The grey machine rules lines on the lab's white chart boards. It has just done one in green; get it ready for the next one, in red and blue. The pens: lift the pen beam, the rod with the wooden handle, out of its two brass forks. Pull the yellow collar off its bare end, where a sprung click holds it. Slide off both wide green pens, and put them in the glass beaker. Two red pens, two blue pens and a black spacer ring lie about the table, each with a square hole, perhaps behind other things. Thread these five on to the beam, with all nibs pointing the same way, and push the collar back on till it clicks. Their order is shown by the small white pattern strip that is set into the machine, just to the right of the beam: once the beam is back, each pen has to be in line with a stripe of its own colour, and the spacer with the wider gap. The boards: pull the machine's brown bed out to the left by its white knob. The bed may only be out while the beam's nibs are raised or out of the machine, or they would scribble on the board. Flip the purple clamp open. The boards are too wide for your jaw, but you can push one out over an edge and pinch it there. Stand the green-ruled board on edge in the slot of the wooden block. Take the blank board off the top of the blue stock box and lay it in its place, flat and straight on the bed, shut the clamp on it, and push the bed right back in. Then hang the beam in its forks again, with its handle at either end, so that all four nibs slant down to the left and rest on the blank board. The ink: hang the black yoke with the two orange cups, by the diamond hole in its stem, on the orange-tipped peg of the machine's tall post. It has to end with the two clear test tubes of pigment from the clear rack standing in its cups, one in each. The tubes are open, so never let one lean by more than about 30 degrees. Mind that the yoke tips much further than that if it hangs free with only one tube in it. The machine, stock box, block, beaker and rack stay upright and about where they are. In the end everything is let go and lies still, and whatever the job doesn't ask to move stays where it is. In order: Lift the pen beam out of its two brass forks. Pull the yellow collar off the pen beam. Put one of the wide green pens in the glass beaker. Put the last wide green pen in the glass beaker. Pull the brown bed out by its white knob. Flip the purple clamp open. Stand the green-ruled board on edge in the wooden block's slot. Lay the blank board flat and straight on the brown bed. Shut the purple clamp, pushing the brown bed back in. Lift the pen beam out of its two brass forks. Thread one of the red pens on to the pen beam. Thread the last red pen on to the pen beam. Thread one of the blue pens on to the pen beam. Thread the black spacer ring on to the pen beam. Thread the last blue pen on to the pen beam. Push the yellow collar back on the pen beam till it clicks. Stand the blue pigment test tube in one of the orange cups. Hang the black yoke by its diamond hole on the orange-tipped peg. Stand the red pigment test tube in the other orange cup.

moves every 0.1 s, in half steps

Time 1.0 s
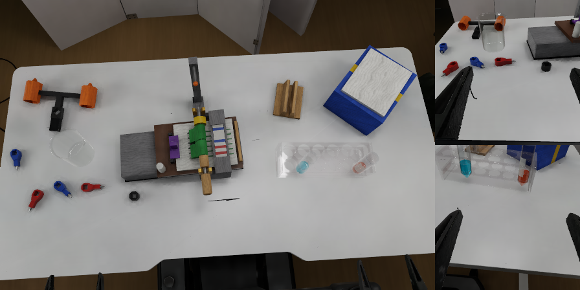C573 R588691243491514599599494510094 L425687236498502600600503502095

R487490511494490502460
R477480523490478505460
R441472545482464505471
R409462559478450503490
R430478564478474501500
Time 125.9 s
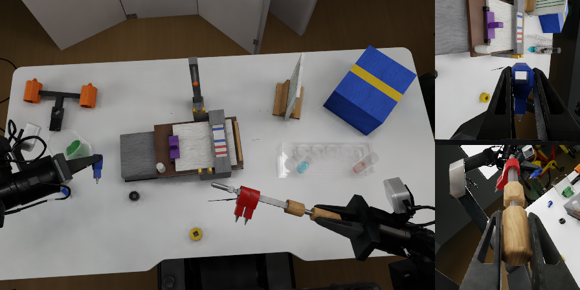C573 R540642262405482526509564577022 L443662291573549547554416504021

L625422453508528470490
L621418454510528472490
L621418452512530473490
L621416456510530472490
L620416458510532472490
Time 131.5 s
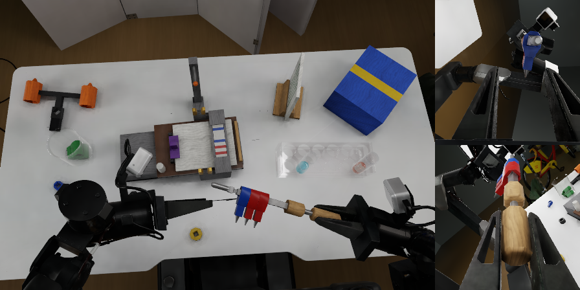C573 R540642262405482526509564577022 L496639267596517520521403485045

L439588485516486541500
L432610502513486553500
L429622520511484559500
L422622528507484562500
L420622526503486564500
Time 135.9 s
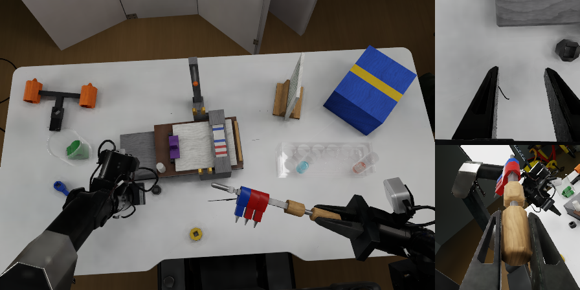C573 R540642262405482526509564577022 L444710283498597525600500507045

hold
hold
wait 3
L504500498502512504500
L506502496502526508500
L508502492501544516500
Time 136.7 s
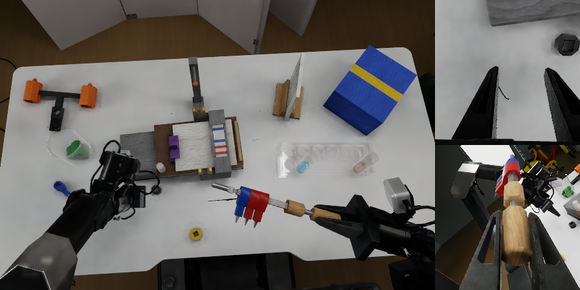C573 R540642262405482526509564577022 L445710282498597526600504494045

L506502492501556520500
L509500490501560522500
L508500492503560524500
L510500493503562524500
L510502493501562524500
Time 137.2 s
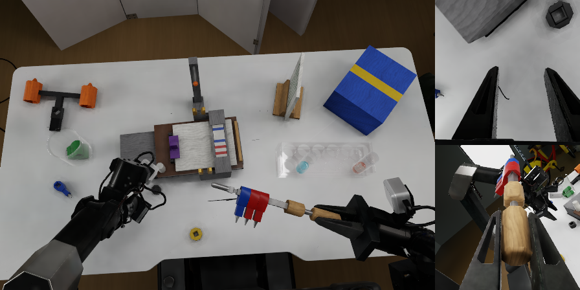C573 R540642262405482526509564577022 L447710280493595530577524442045

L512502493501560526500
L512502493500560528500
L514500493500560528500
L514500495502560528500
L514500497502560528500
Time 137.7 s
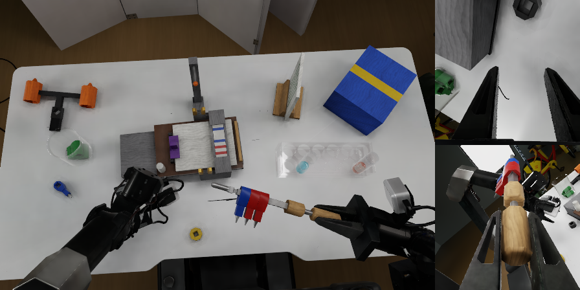C573 R540642262405482526509564577022 L449710279487592536526538411045

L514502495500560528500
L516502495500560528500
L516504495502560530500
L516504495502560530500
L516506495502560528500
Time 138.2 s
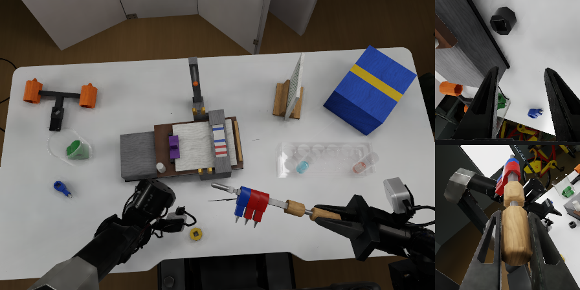C573 R540642262405482526509564577022 L453710278485588544470538413045

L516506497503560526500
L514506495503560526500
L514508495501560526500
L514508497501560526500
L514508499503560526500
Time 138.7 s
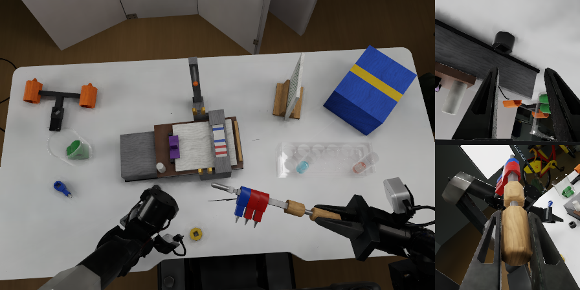C573 R540642262405482526508564577022 L456712278491584553416522450045

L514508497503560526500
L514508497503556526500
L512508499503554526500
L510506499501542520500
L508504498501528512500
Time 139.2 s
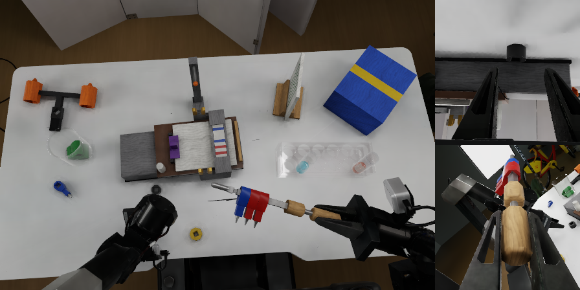C573 R540642262405482526508564577022 L459713277498582557400502494045

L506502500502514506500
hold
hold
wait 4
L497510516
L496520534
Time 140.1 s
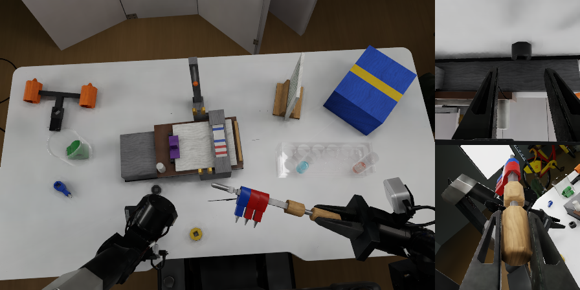C573 R540642262405482526508564577022 L460714279500581558400500499045

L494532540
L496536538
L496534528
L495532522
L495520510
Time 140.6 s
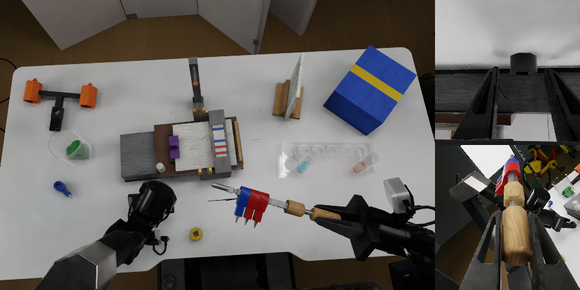C573 R540642262405482526508564577022 L459721286499581559400500498045

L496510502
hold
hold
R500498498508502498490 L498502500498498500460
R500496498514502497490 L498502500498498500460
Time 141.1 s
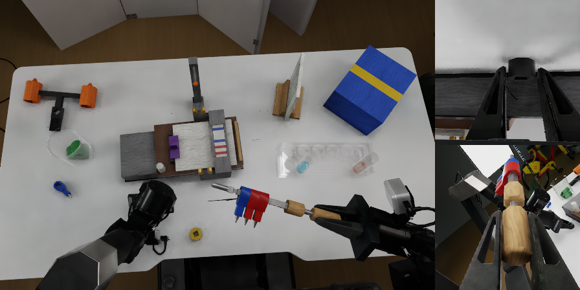C573 R540642262405482526510561579022 L459721286499581558400500498027

R500498500508500498490 L498502502498498500469
L500500502498500500478
L500500500500500500478
L500500500500500500478
L502476498500500498490
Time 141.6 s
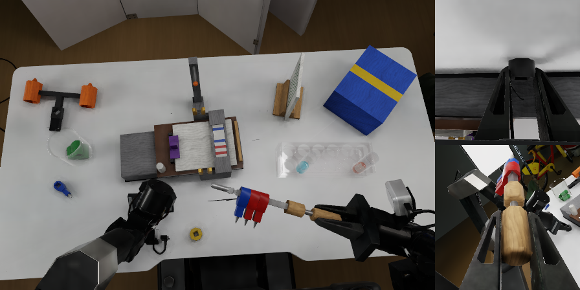C573 R540642262405481525510559580022 L459721286499582557400500498023

L502450498500500496490
L513408487503504478490
L525376479508506460490
L532356464511510447490
L539352454509514436490
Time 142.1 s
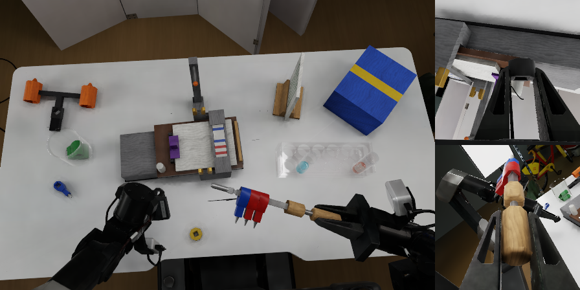C573 R540642262405481525510559580022 L465698280527578556405530505023

L542350462510516432490
L547350477512516433490
L550352499512514433490
L551352513510514432490
L544350510506514432490
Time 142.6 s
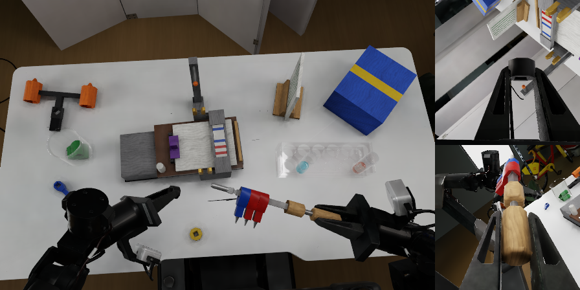C573 R540642262405481525510559581022 L479663276575543551442579518023

L536350500502516432490
L524370501501516444490
L518388503501516454490
L520420503500514468490
L526446503499514480490
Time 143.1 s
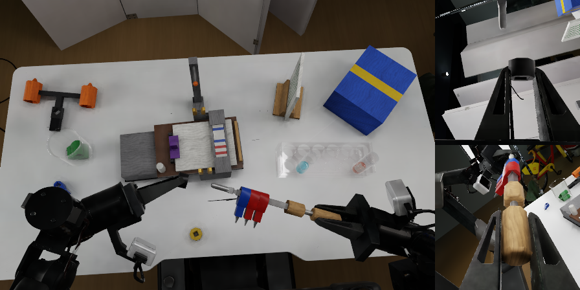C573 R540642262405481525510559580022 L485636276591509539481596521023

L536476498499510488490
L542494494500504494490
L529502492
L512502495
hold
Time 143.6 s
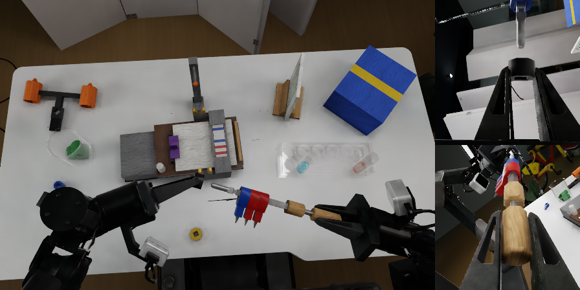C573 R540642262405481525510559580022 L492633275594504535488597520023

hold
L508502496
L516504495504500500490
L523504491
L522506493
L525506491
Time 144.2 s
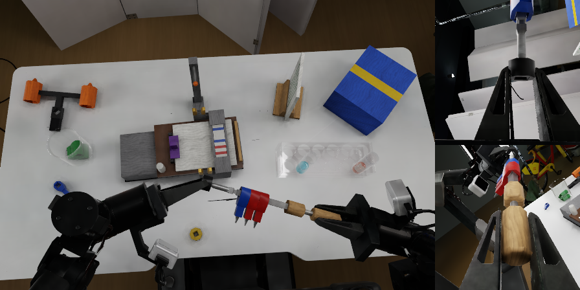C573 R540642262405481525510559580022 L495634274593504535488597521023

L525506491
L535506488
L543508488
L549510485
L551508485
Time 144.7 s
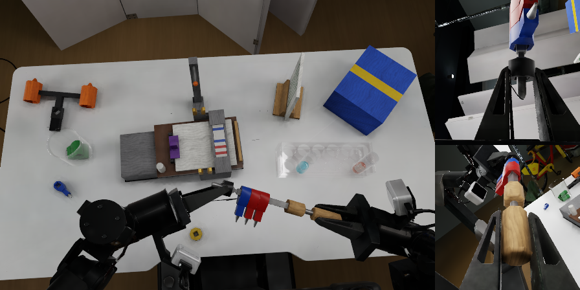C573 R540642262405481525510559580022 L504635272593504536488597522023

L547506485
L541506486
L525502491
L510500497
hold
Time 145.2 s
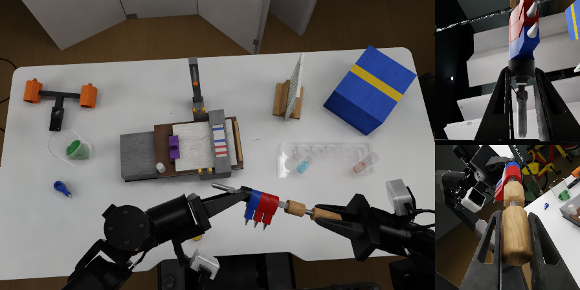C573 R540642262405481525510559580022 L511637270594504535487597521023

hold
hold
L500498498500500500522
L500498498500500500522
L500498498500500500517
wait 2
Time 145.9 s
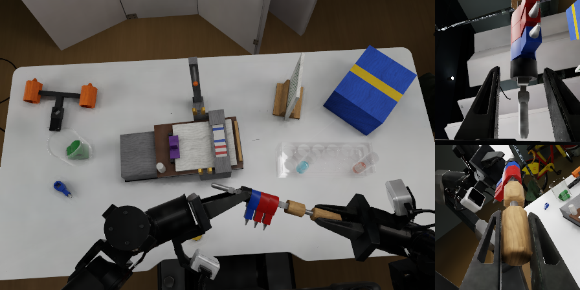C573 R540642262405481525510559580022 L511636270594504535488597522043

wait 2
L476500493
L453500483
L423510478500494506500
L407518473499490510500
L393548474497482520500
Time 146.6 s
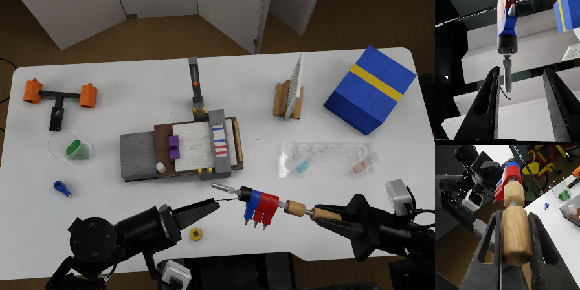C573 R540642262405481525510559580022 L496640266591511539481596519043

L385574478494476528500
L382592490486470533500
L386598504480464537500
L387598524476460539500
L388596534472458539500
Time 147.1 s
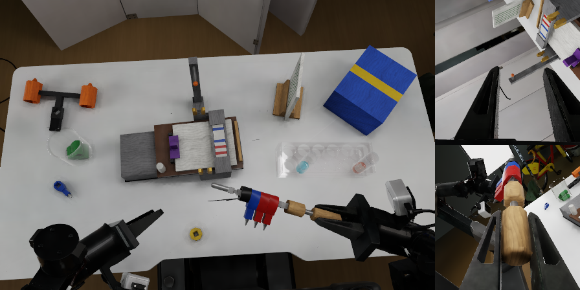C573 R540642262405481525510559580022 L468664266569544558448586496043

L388592542470456538500
L387590546470458538500
L385590546470460540500
L382590542470460542500
L382588536472464543500
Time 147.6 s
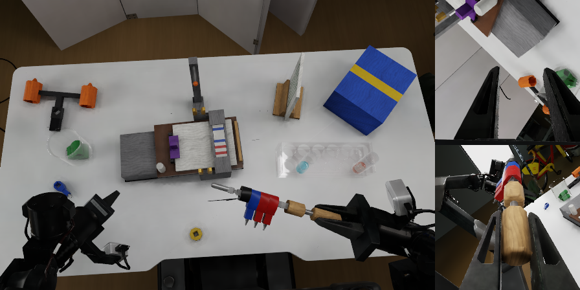C573 R540642262405481525510559580022 L439686277523576561430556456043

L380588532472466543500
L378586529470468542500
L376582529470472542500
L383580524468476536500
L391578518466478532500
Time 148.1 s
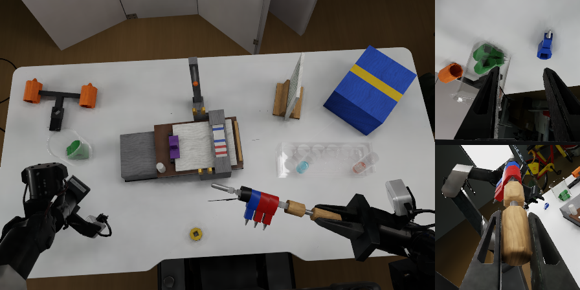C573 R540642262405481525510559580022 L412703283481589542430518431043

L419560512473484523500
L444544507481490513500
L472522502490494505500
L490506501
hold
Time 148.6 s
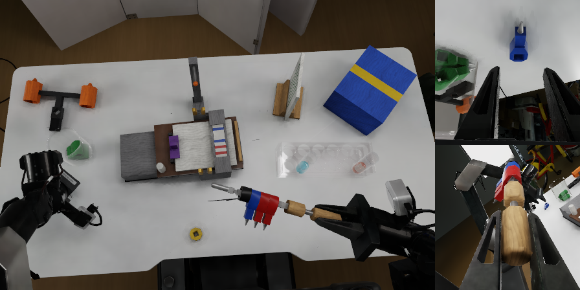C573 R540642262405481525510559580022 L399712285468591527435500424043

hold
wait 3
L490518507
L481532515500498498500
L477542517
L479546515
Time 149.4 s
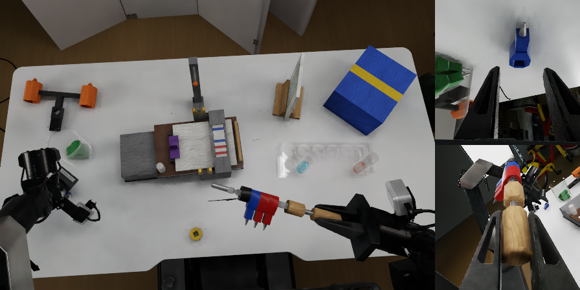C573 R540642262405481525510559580022 L396717288467590527436500423043

L483542511
L488536507
L494520502
L498508500
hold
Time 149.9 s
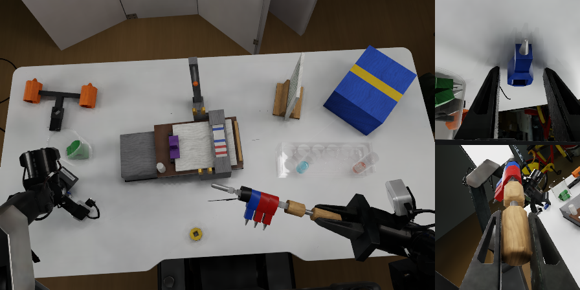C573 R540642262405481525510559580022 L394723289467591526436499423043

hold
L502500500500500498460
L502500500500500498460
L500500500500500500471
L500500500500500500480
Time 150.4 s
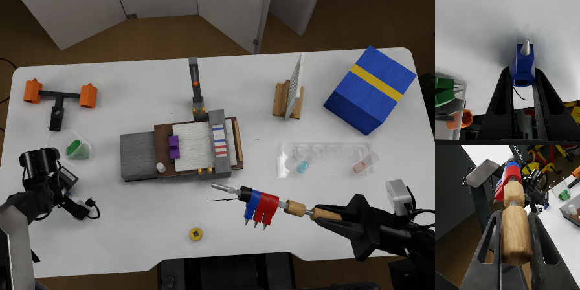C573 R540642262405481525510559580022 L394723289468591527436500423021

L500500500500498500480
L500500500500498500480
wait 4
L504476502502502498490
L508450502
L534422504511508489490
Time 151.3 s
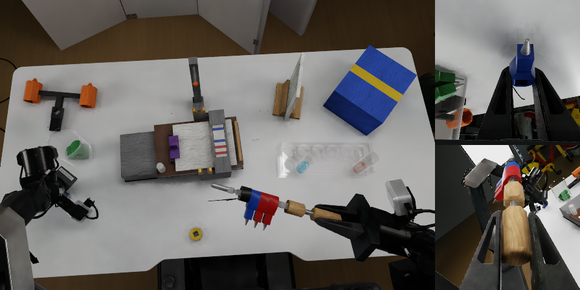C573 R540642262405481525510559580022 L394720288469592525436499423021

L558404507519514477490
L588400499526522467490
L606400494530526460490
L617398490530530458490
L615398488530530460490
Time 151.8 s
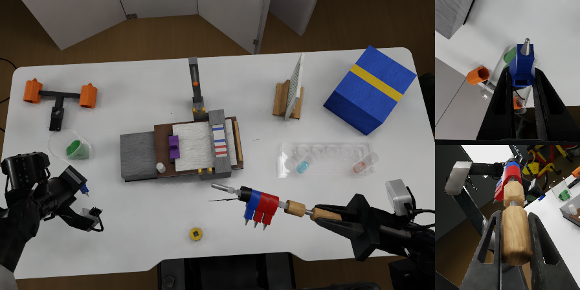C573 R540642262405481525510559580022 L420696288510588547428539442021

L617398490530532458490
L617400490530532458490
L613400490526532457490
L615396488526534455490
L611394484525536453490
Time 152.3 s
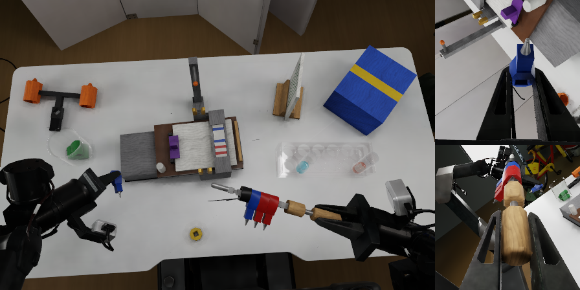C573 R540642262405481525510559580022 L450672286557562554442577474021

L609394478522538455490
L605392476520538457490
L604388472522542457490
L602390471524544459490
L598394473524544463490
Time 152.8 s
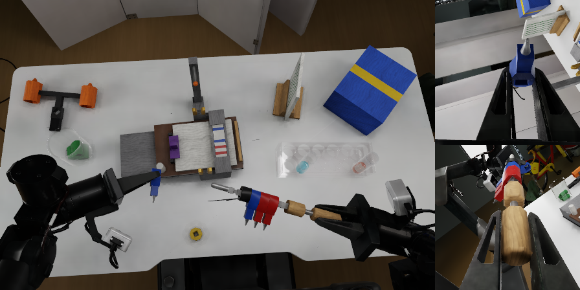C573 R540642262405481525510559580022 L476644279591524535473596504021

L590414473521538473490
L579438476519530481490
L567470480511518489490
L557494483506508496490
L533502490
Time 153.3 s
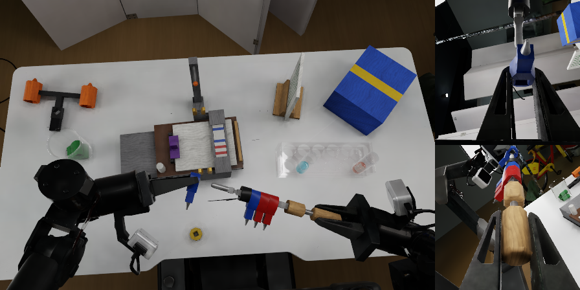C573 R540642262405481525510559580022 L491633275598509520487597518021

L512502495
hold
hold
L508500498502502500490
L516498497506502502490
L520502495
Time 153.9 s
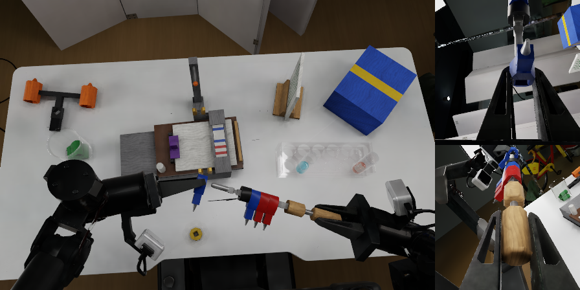C573 R540642262405481525510559580022 L495634274598510519487597520021

L522502493
L524504493
L524504493
L535508490
L543510486
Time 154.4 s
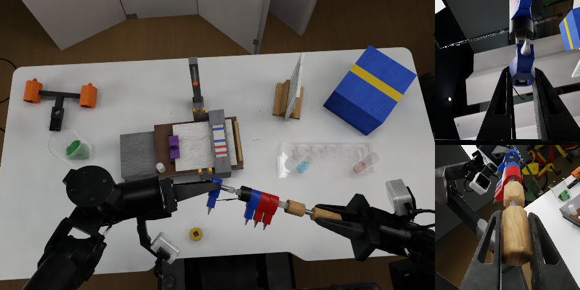C573 R540642262405481525510559580022 L501635273598510519486597521021

L549512485
L551512483
L545508484
L539506488
L522502493
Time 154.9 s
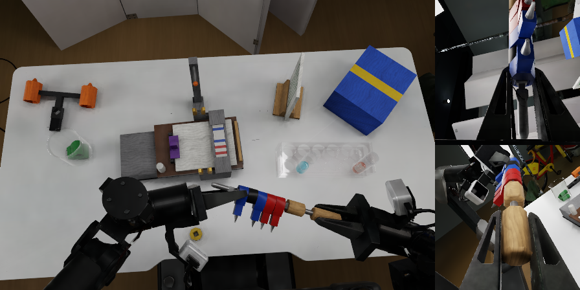C573 R540642262405481525510559580022 L511637270598510519486597521021

L510500497
hold
hold
hold
L500498500500500498532
L500500500500500498532
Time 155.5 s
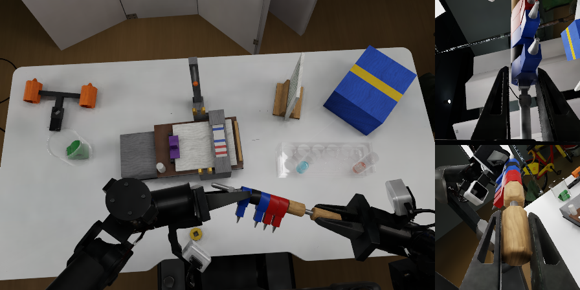C573 R540642262405481525510559580022 L512636270598509519487597521036

L500500500500500500524
L500502498498500502506
L500502500
hold
hold
L474498495
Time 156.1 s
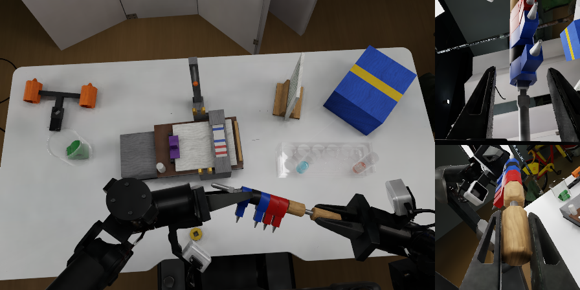C573 R540642262405481525510559580022 L512637270598510518486597520051

L450496491
L435494488
L429490484
L443510477496492508500
L459526472491486514500
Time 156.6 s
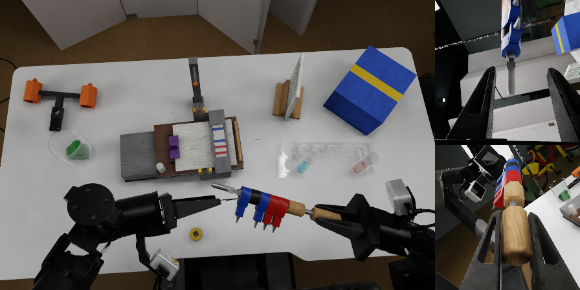C573 R540642262405481525510559580022 L499639267597514521482597517051

L472552458485482523500
L477574453480478531500
L480606457476480545500
L484626465473482555500
L491634479473484559500
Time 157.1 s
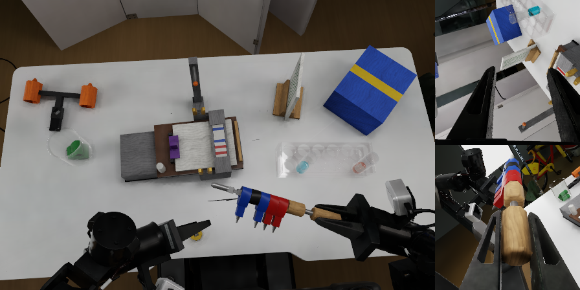C573 R540642262405481525510559580022 L492662259578552534447585492051

L499636490475486561500
L496634494478486565500
L491628489480488565500
L487616483481488563500
L483608477482484565500
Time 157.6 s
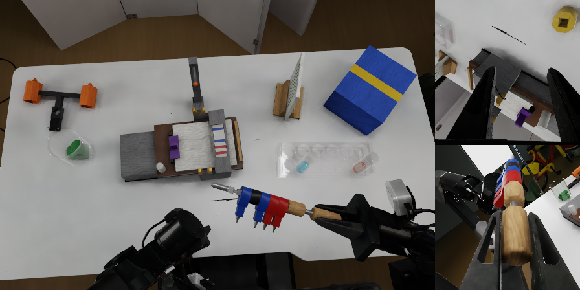C573 R540642262405481525510559580022 L489694257532590531414541469051

L491596473485484563500
L502588472485486559500
L507568478490490545500
L509550482494492534500
L505524490497496518500
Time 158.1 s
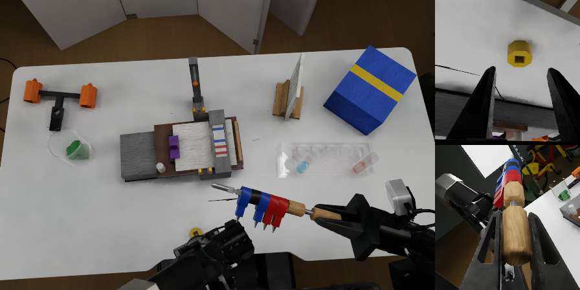C573 R540642262405481525510559580022 L488711253491597524410502456051

L504506496
hold
hold
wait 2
L493514512
L485530523500498500500
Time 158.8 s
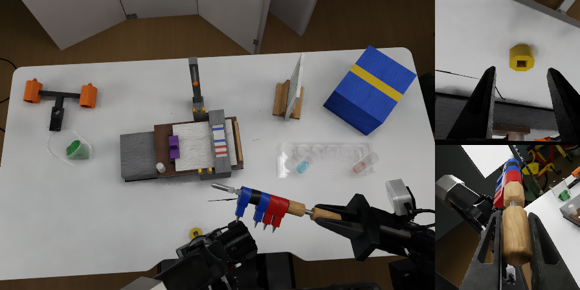C573 R540642262405481525510559580022 L488713253489597524410501457051

L481540527
L481546523500496502500
L487544515
L489538509
L494522504
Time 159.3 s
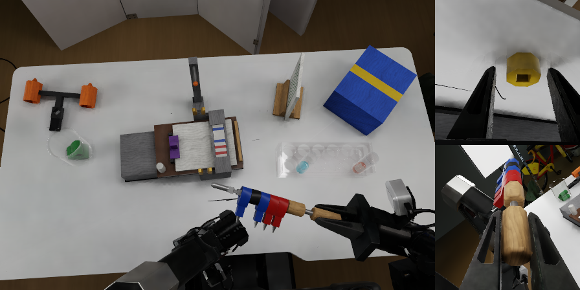C573 R540642262405481525510559580022 L486722258489596524410500456051

L496510502
hold
hold
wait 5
L498500500500498500460
L498500500500498500460
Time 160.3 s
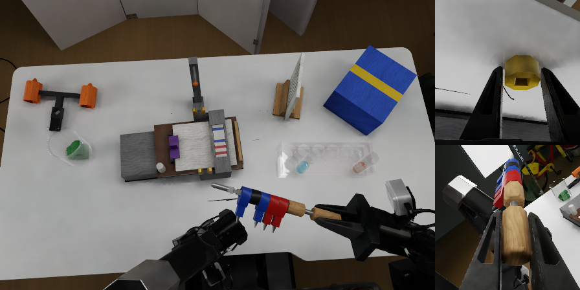C573 R540642262405481525510559580022 L485722258488596524411500455034

L500500500500500500463
L500500500500500500471
L500500498500500500472
L500500498500500500472
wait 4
L500476500500500498490
L502454500498500496490
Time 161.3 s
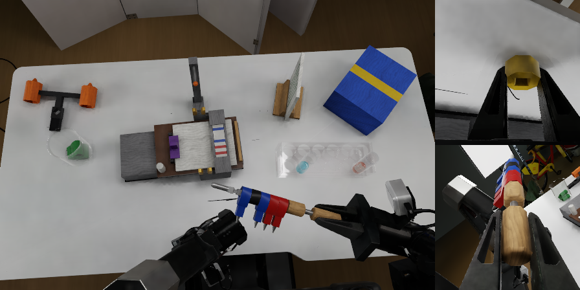C573 R540642262405481525510559580022 L484721257487597523411499455030

L509420519497508480490
L516394535498514462490
L513378555505516446490
L513374561511520439490
L507374562518518435490
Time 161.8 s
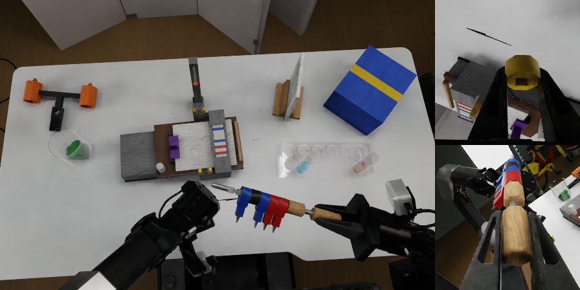C573 R540642262405481525510559580022 L488699265522595521409528469030

L503376556519516437490
L495376548519516437490
L490374544519518437490
L482370537519518439490
L480368533519518441490
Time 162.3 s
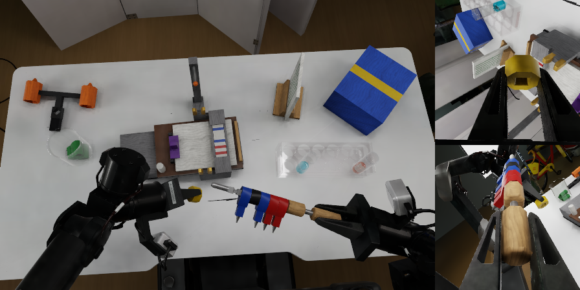C573 R540642262405481525510559580022 L488666276577560521440579493030

L485370525519518443490
L489370519519520443490
L494388508519522453490
L494408502518522463490
L507432488514520473490
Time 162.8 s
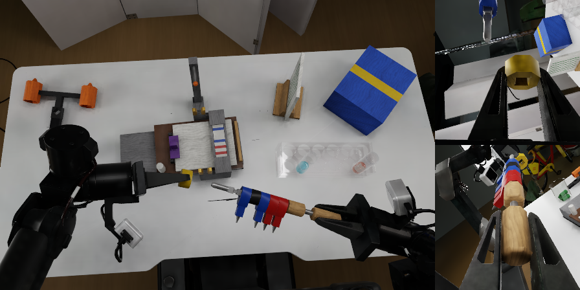C573 R540642262405481525510559580022 L487640277597522510477596512030

L517448483511518479490
L529472482507514488490
L535490484506508494490
L525496489
L508498492
